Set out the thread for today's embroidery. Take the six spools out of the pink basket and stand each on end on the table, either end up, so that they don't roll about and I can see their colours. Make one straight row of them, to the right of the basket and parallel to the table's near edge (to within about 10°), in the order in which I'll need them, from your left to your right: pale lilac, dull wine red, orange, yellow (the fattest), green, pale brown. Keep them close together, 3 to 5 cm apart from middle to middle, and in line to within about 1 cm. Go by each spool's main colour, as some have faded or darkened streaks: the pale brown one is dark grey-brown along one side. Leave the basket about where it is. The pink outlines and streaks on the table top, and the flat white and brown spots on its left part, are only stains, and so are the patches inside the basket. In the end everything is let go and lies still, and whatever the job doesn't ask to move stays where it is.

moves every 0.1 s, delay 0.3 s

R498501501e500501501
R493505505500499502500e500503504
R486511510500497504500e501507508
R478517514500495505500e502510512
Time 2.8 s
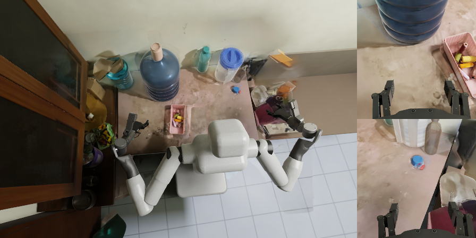C573 R654785359463557573589499546072e653780245 L444788341529558576594499465072e458758219

R471520518499494506500e502512515
R463523520499492507500e503514519
R456525521499490507500e502515522
R449525521498489507500e502516524
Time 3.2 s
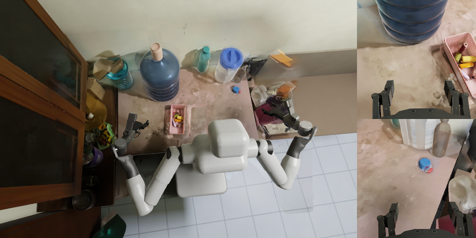C573 R648790364456555571586504551072e653783248 L444788341529558576594499465072e458758219

R444524519498489507500e502515525
R440523516499488506500e501514525
R438523512499487505500e501513526
R438521508498487504500e501511527
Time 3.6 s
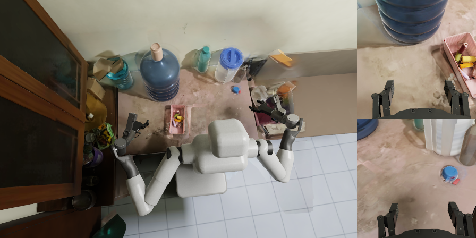C573 R629800372442551563578513562072e655789256 L444788341529558576594499465072e458758219

R440519504498488502500e501509526
R444517501499488501500e501507525
R449516497499488501500e501506523
R457514496499490500500e501504520
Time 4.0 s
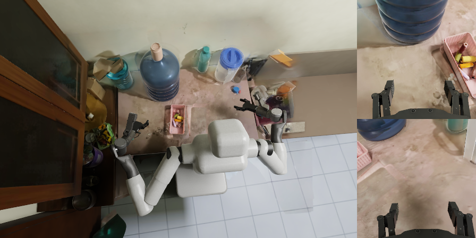C573 R604810377429549550565519574072e655794266 L444788341529558576594499465072e458758219

R466511495499492500500e501503516
R475508495500494500500e500502511
R486505498500497499500e500501507
R495501500e500500504
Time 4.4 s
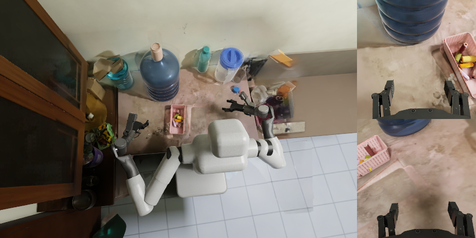C573 R585816376421549538553521582072e656796275 L444788341529558576594499465072e458758219

hold
hold
hold
hold
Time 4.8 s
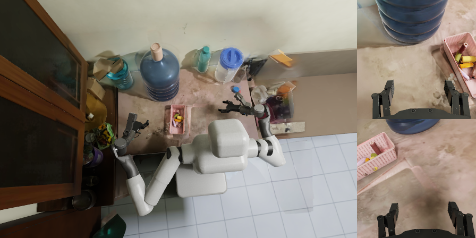C573 R580818375420549535550521584072e655797278 L444788341529558576594499465072e458758219

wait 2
R496504501e497503501
R485513503499500500500e488510504
R468524504498500501500e476520509
R448530504498498501500e465526514
R428529501498495500500e455528521
R411522498500492499500e448526527
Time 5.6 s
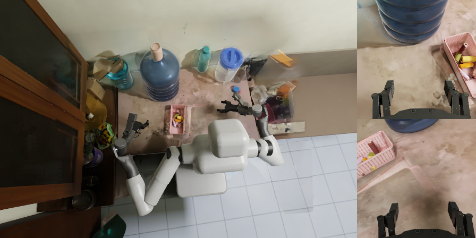C573 R576822377421550535550521584072e652800279 L444788341529558576594499465072e458758219

R398511493504490499500e444522530
R394499488507488498500e443515530
R400489483510486497500e446509530
R413482483511487497500e453503527
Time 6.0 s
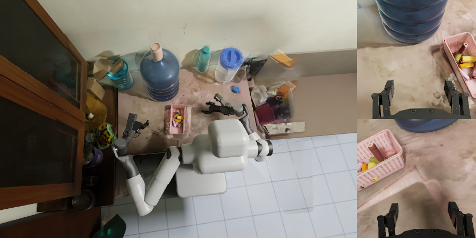C573 R546833378420552530545519587072e634810288 L444788341529558576594499465072e458758219

R433483484510490497500e464500521
R460488489507494498500e478499512
R484495495502498499500e491499504
R497500499
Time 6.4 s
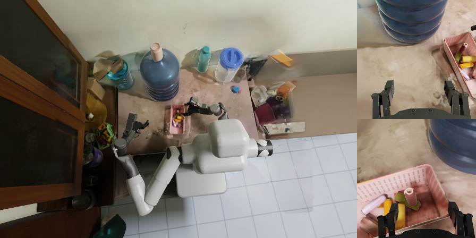C573 R509829373419553523530504595072e614813299 L444788341529558576594499465072e458758219

hold
hold
hold
R498502500500500501461
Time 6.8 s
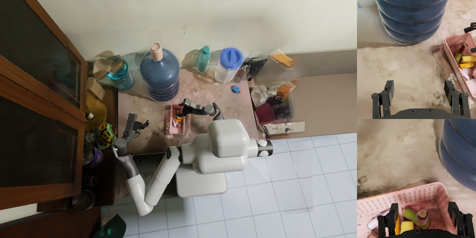C573 R502827371419553523527500596072e609813302 L444788341529558576594499465072e458758219

R497504500500500501461
R498509499500500500474
R499513499499499500492e507499504
R500516498e509499504
R501517501
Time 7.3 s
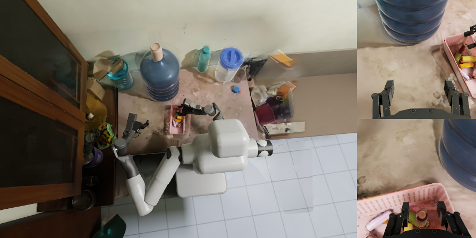C573 R501828372418553523527499596038e609813302 L444788341529558576594499465072e458758219

R500515499
R500515499
R500513498
R500509498e508499504
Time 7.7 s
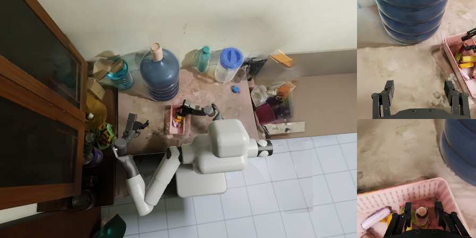C573 R501833372418553523526500596034e611813302 L444788341529558576594499465072e458758219

R500504498500500500475e508499505
R501501500501500499475
R499500499500500500485
R499499499500500500491
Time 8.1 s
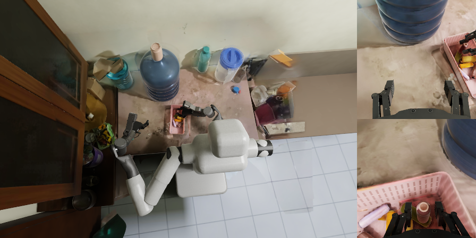C573 R501838371418553522527501596029e612813302 L444788341529558576594499465072e458758219

R500500500500500500491
R500500500500500500491
R500487500
R500474500
R499467501
R499467501
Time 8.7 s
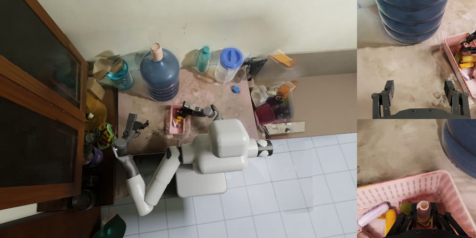C573 R501837371419554523527500596018e613813303 L444788341529558576594499465072e458758219

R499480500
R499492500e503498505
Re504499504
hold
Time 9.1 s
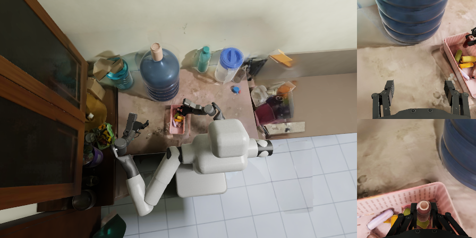C573 R501826371419554523527500596015e613812306 L444788341529558576594499465072e458758219

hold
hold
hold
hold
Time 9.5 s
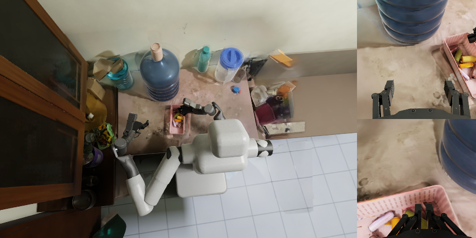C573 R501825371418553523527500596008e613812307 L444788341529558576594499465072e458758219

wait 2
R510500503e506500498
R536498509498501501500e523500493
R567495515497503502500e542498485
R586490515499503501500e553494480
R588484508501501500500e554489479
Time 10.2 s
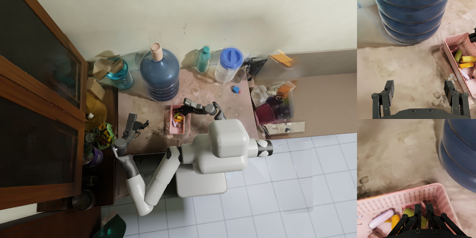C573 R505825372418553522526501596008e616811306 L444788341529558576594499465072e458758219

R573482501503499499500e546487481
R547487499503499498500e530490488
R518494498e512495495
R503499499
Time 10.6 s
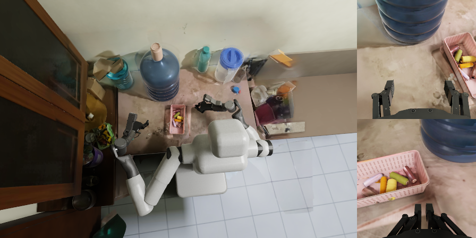C573 R537820375418553522527502596008e634809300 L444788341529558576594499465072e458758219

hold
hold
hold
L503500503500501499500e497501502
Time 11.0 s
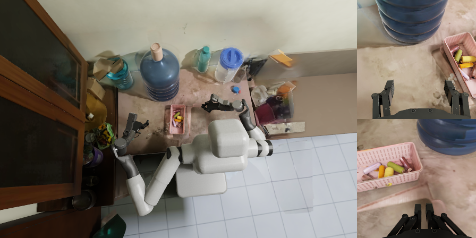C573 R545818375419553523527500596008e641806297 L444788341529558576594499465072e457759219

L513501511501504496500e490505508
L528501522502509493500e481510517
L542501530502513490500e472513526
L553500534501517489500e465513535
L562499533499520490500e461510544
L568498529497523491500e460505552
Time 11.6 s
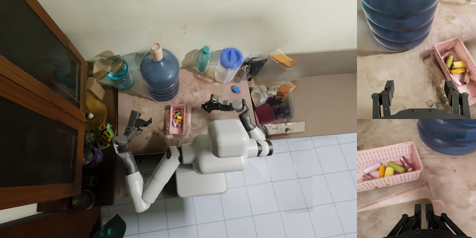C573 R545818375418553523527500596008e641806297 L452788347540555574590492457072e452761224

L569500522495524493500e461497558
L564503514493523497500e464486560
L555507506490522502500e469476560
L542511500488520507500e475466559
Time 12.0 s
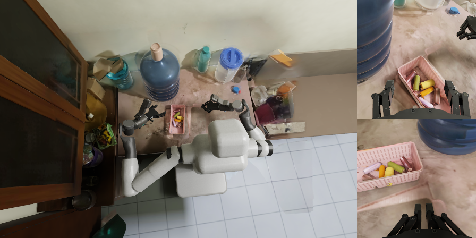C573 R545818375418553523527500596008e641806297 L478788359567549556571479433072e437763242

L527514496488516511500e482458552
L512517494488511513500e490452543
L497517493488507515500e496450535
L487517492488504516500e501451527
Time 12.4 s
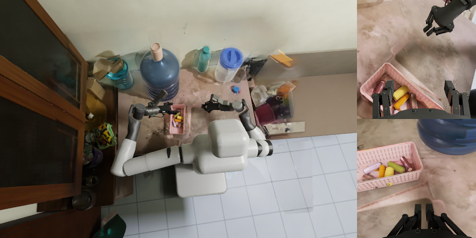C573 R545818375418553523527500596008e641806297 L499791360577558526550469419072e426753266

L478510496491501515500e505452518
L475507498494499514500e507460511
L478504499495498510500e506472506
L486502500497499506500e504484503
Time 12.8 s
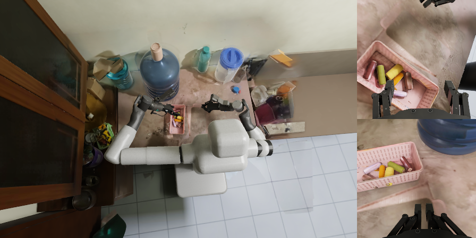C573 R545818375418553523527500596008e641806297 L498798357565575508549465420072e424734279

L494501500e502493501
hold
hold
hold
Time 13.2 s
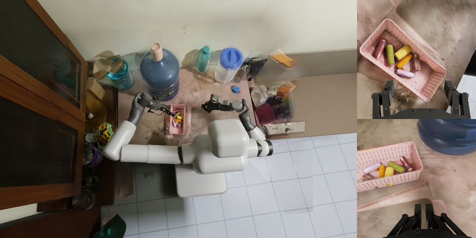C573 R545818375418553523527500596008e641806297 L491799357556583504554467423072e426724282

hold
Le500501498
L498501501500498500500e499503496
L496502502501496500500e499504494
L495504502501494499500e498506491
L494505502500493499500e498508490
L494507502500492499500e498510490
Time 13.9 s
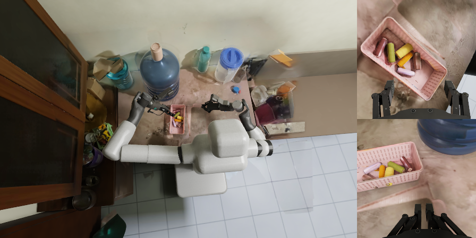C573 R545818375418553523527500596007e641806297 L490800357555583505556468424072e426724282

L495508502501492498500e497512489
L497509501500492498500e497515489
L499511502500491498500e497517491
L502512502500492497500e498519492
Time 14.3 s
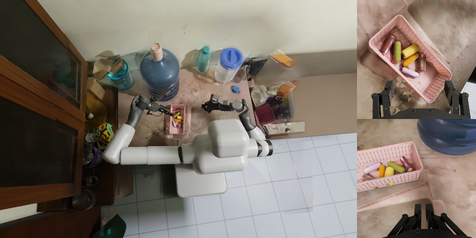C573 R545818375418553523527500596007e641806297 L487802358555583511564467430072e426727278

L506513501499493497500e498520495
L511514501498494497500e498522498
L515515499498495497500e498523501
L519515498498496498500e499523504
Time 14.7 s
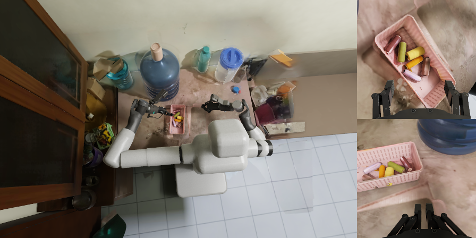C573 R545818375418553523527500596007e641806297 L487807359555581518571465439072e424734274

L523514498497499499500e499522508
L527514497497501499500e500522513
L529514496498502500500e500518516
L528514493497504502500e501514518
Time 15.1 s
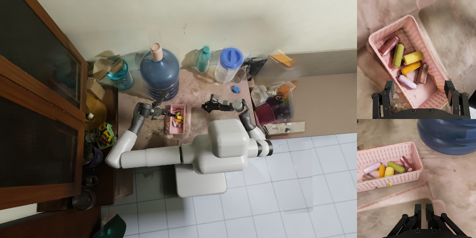C573 R545818375418553523527500596007e641806297 L492814359556581519574461446072e424742275

L528513491497506503500e502512522
L526511491498507505500e502508523
L522511489498508506500e503504524
L518511489498508507500e503501525
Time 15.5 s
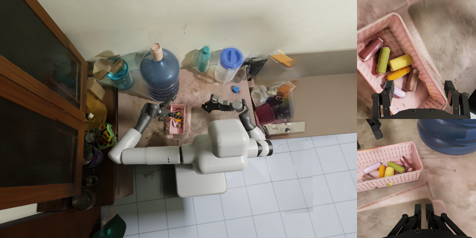C573 R545818375418553523527500596007e641806297 L503821356555582514574460445072e424749281

L512512489499508509500e504497525
L507511488499509510500e504494524
L502509489499509511500e504492523
L498509491500508511500e505490521
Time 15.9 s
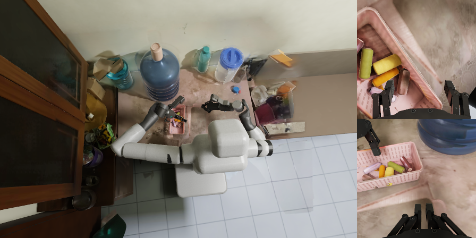C573 R545818375418553523527500596007e641806297 L510826352548588506572465440072e426751291

L495508492501508511500e504488519
L492507493500507511500e504488516
L490505495500506510500e504489514
L490504496501505508500e503489510
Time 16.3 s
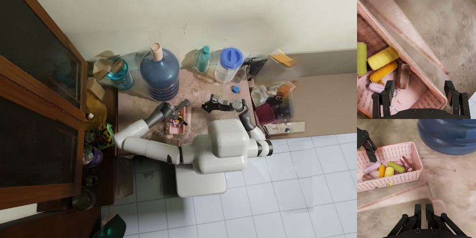C573 R545818375418553523527500596007e641806297 L510831347534594500569476432072e427748300

L491502497501504507500e503490507
L493501498501503505500e502493506
L496501499500502503500e502496504
Le501499503
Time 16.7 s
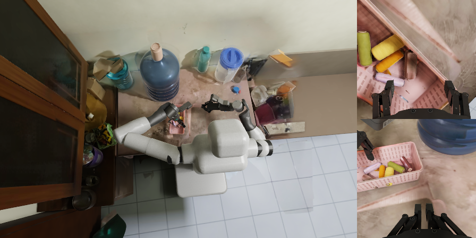C573 R545818375418553523527500596007e641806297 L506833345521598499567485427072e429743304

hold
hold
hold
hold
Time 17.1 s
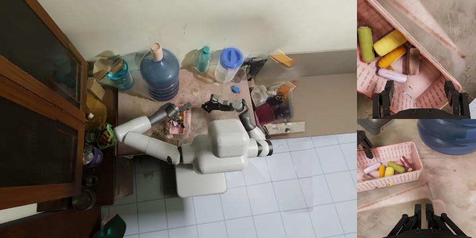C573 R545818375418553523527500596007e641806297 L504833345517598499566487426072e429742306

L500506500500501500460
L499512500500501500460
L500510498500500500473
L500511498500500500492e503494506
L501514499e504492508
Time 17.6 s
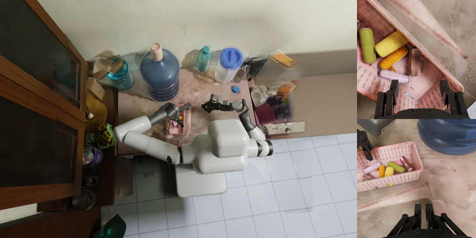C573 R545818375418553523527500596007e641806297 L504834346517599499565488425050e430742306

L498514500
L499514499
L500515498
L501516497
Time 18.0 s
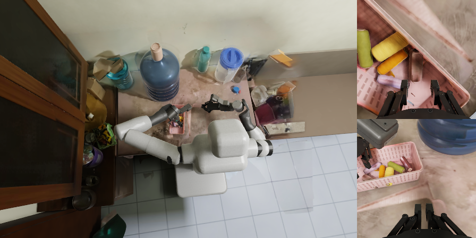C573 R545818375418553523527500596007e641806297 L504839345517599500565488425033e430741308

L501516498e505497511
L501516498e506496511
L499511500
L499507499
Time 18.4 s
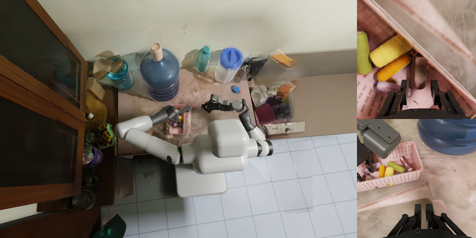C573 R545818375418553523527500596007e641806297 L504845345517599500565488425033e431742310

L500504498499500500478
L500502498499500500478
L501501499500500500486
L501501499500500500490
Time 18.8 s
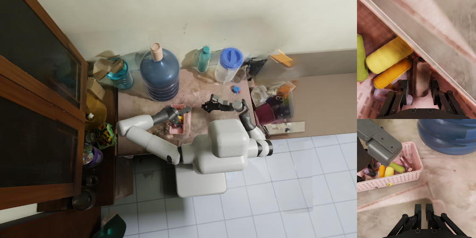C573 R545818375418553523527500596007e641806297 L504849346517599500565489425028e433742313

L501501498500500499490
L501501498499500499490
L497484499
L494467500
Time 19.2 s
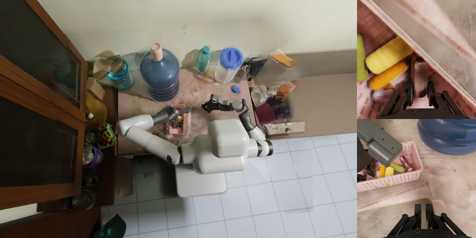C573 R545818375418553523527500596007e641806297 L504849346517599500565489425021e433741313

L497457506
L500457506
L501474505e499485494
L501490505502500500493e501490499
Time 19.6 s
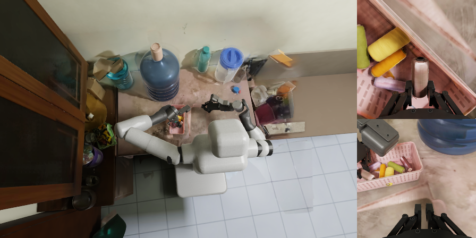C573 R545818375418553523527500596007e641806297 L502841344517599497565487425021e431739310

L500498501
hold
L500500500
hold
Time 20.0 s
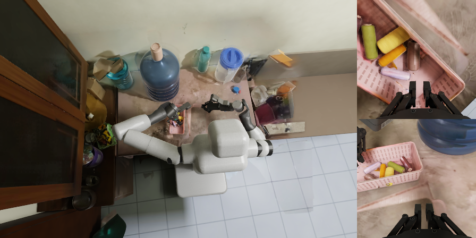C573 R545818375418553523527500596007e641806297 L503833345517599498565487425011e430735307

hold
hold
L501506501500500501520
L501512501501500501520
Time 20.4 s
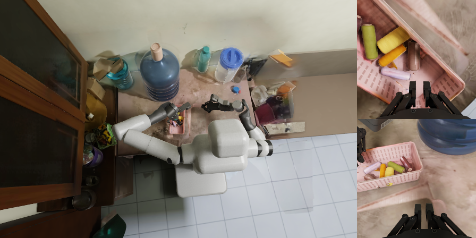C573 R545818375418553523527500596007e641806297 L503833345517599499565488425011e430735307

L501516500501500501513
L501516499501499502500
L501511499
L501511498500500501500
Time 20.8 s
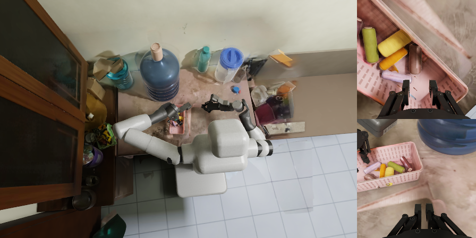C573 R545818375418553523527500596007e641806297 L503835346516599500565489425029e431735309

L500513500501500501500
L501513499501500501500
L501512499
L501511499501500501500
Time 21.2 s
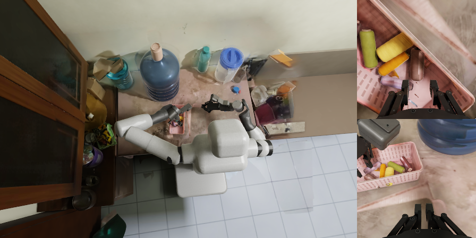C573 R545818375418553523527500596007e641806297 L504840347514599502566492425030e432737311

L500510500
L500509498
L500509499
L500508498
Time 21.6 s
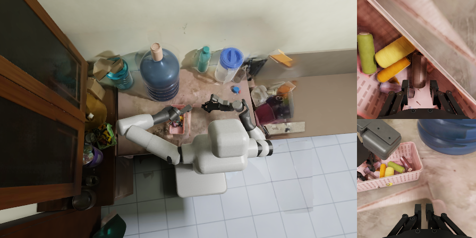C573 R545818375418553523527500596007e641806297 L504844347513599504566494425030e433738314

L500507499
L500506499
L500506499
L500505498
